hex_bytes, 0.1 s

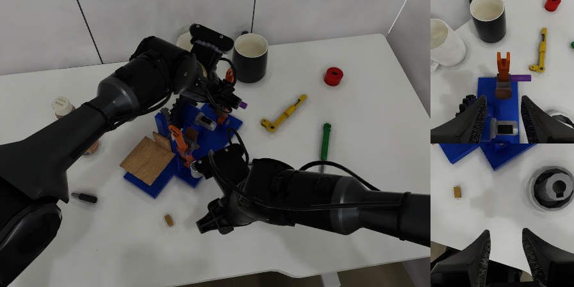R 26 580 202, -17 96 22, 88 4 48, 38. L 0 521 420, 30 84 46, 83 0 -55, 40. Camera 687, 0 86 50, 100 0 0

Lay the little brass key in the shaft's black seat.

81076285D7EE84A7D79DE80080080080080080098B
